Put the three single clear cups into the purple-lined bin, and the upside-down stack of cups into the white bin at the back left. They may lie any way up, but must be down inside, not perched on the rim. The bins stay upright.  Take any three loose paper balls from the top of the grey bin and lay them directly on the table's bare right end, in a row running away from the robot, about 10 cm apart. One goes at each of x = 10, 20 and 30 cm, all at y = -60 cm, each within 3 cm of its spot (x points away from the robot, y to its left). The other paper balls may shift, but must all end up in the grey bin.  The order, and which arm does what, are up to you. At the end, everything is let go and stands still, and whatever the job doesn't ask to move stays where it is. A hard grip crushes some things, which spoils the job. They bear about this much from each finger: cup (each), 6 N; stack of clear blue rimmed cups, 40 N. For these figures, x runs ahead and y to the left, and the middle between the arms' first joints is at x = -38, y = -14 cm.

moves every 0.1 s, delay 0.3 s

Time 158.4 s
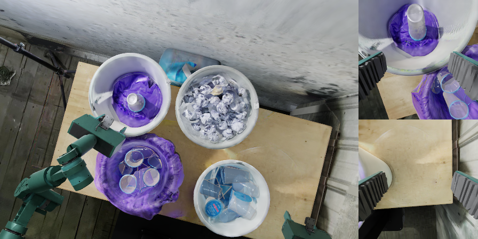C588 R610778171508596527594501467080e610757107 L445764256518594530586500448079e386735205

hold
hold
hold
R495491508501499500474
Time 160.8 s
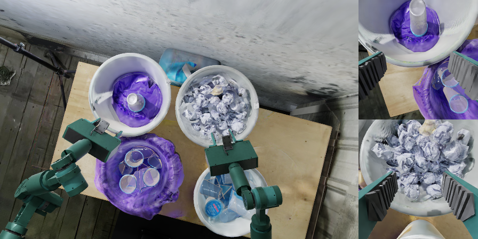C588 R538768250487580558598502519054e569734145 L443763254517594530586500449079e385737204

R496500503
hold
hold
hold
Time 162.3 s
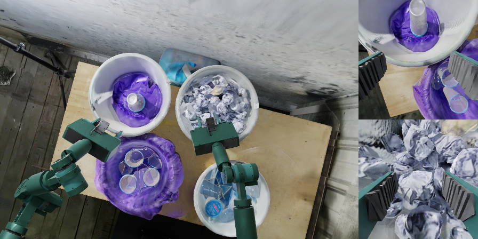C588 R529786264487579560598500522050e558719151 L443763254517594530586500449079e385737204

R500500500500500500467
R500500500500500500467
hold
R501486494
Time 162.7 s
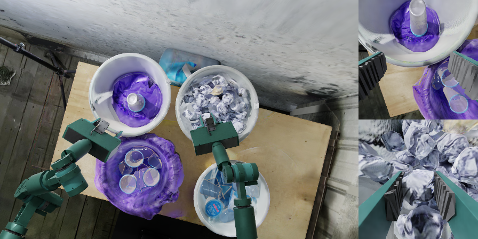C588 R529786264486579560597500523033e558718152 L443763254517594530586500449079e385737204

R502471489
R503468487
R504470487
R502483492
R501497498
hold
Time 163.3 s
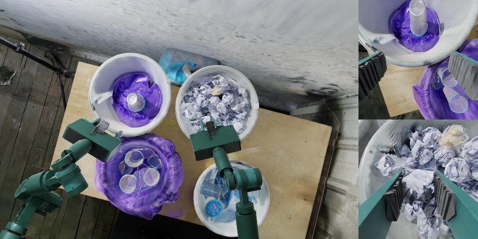C588 R528774260486579560597500523033e560725149 L443763254517594530586500449079e385737204

hold
hold
hold
R507489495500501501490
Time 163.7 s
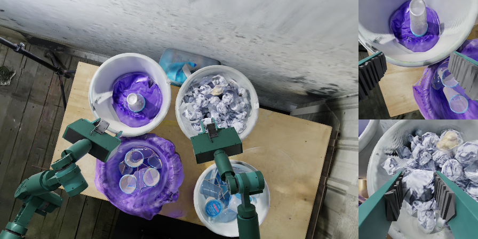C588 R528771259486579560597500523033e561726149 L443763254517594530586500449079e385737204

R514478490
R535483484500504500490
R553490480500506500490
R562502478500507499490
R564508479500508499490
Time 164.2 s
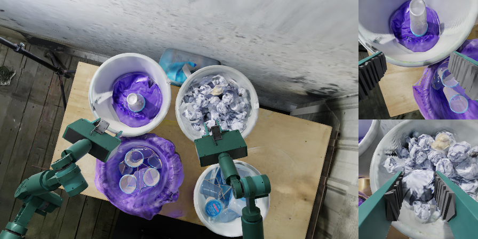C588 R531767257485579560597501523033e564728148 L443763254517594530586500449079e385737204

R564515479499509500490
R564516480500509500490
R563518480500510500490
R563520481500510500490
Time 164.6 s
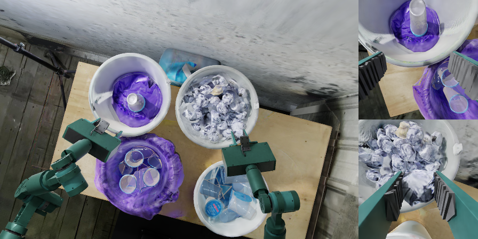C588 R555766249492578561599500513033e578737142 L443763254517594530586500449079e385737204

R562524481499510500490
R561526481499511500490
R557532483500511500490
R555536483500511500490
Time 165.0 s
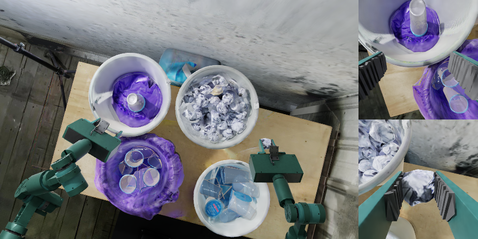C588 R585774239501579562600501497033e593746131 L443763254517594530586500449079e385737204

R550543484500510500490
R546547486500509500490
R538554487499509500490
R534557489499509500490
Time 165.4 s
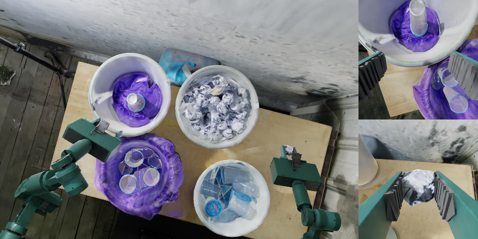C588 R608787233511578561598501481033e601752122 L443763254517594530586500449079e385737204

R525561491500507500490
R519564493500506500490
R511557496500504500490
R505548498
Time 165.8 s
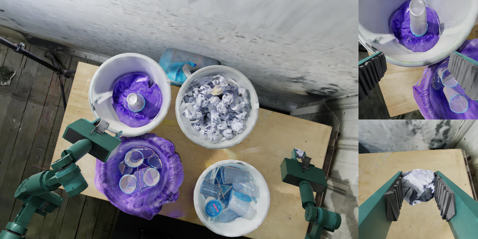C588 R625810228519578559595500468033e602756115 L443763254517594530586500449079e385737204

R501534500
R500523500
R500511501500501500529
R500503500500501500529
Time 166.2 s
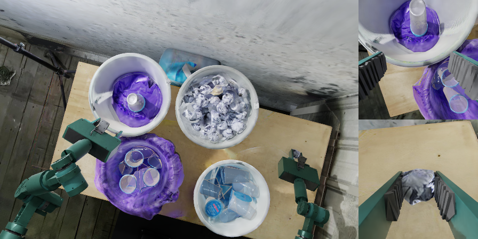C588 R630831226522578558593500464033e599757115 L443763254517594530586500449079e385737204

R500500500500500500525
R500500500500500500513
hold
hold
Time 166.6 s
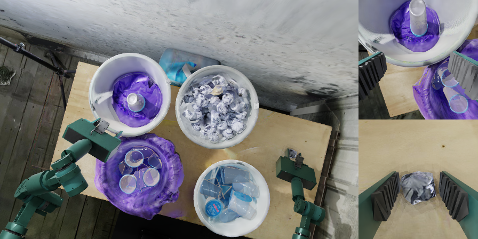C588 R630837226523579557593500463054e598757117 L443763254517594530586500449079e385737204

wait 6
R499486498
R497472497
R492455495499499500500
R488443495499498501500
